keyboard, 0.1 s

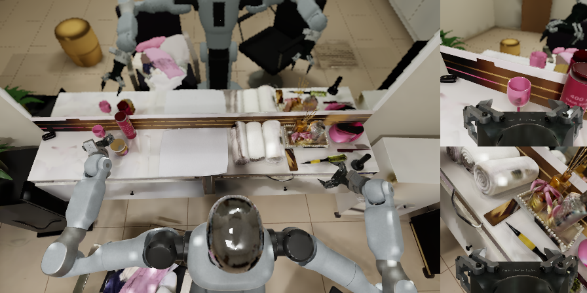R 516 1130 478, -31 73 61, 62 -32 71, 102. L -609 1075 639, -39 50 78, 89 0 45, 101. Camera 1234, 0 88 48, 100 0 0

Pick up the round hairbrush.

R> d8 f9 w13 k1 q6 l6
